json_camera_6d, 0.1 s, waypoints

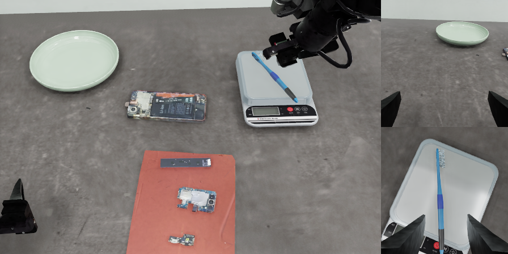R 193 -132 751, -15 24 96, 92 -32 23, 44. L -301 94 581, -6 -57 82, 100 -7 3, 88. Camera 612, 0 -63 -78
{"right": {"position": [0.193, -0.132, 0.751], "rotation": [-0.366, -0.914, 0.176, 0.919, -0.324, 0.225], "gripper": 0.044}, "left": {"position": [-0.301, 0.094, 0.581], "rotation": [-0.042, -0.818, -0.574, 0.997, -0.070, 0.028], "gripper": 0.088}}

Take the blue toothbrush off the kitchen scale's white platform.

{"right": {"position": [0.182, -0.139, 0.773], "rotation": [-0.402, -0.876, 0.267, 0.904, -0.335, 0.265], "gripper": 0.034}, "left": {"position": [-0.301, 0.094, 0.581], "rotation": [-0.042, -0.818, -0.574, 0.997, -0.070, 0.028], "gripper": 0.088}}
